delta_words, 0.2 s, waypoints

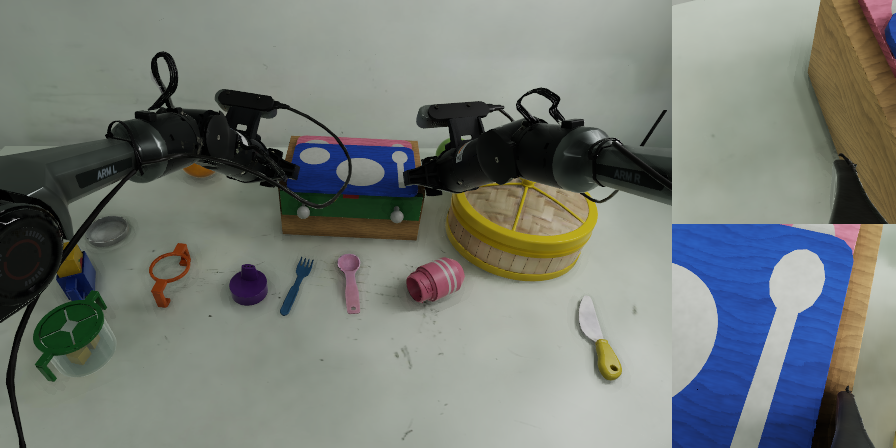R 159 405 551, -15 70 70, 98 0 21, 29. L -103 403 567, 23 70 68, 95 0 -33, 30. Camera 520, 1 67 74, 100 -1 0

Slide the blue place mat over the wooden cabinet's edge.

R up 3 away 1 tipaway 1 open 1 L open 1
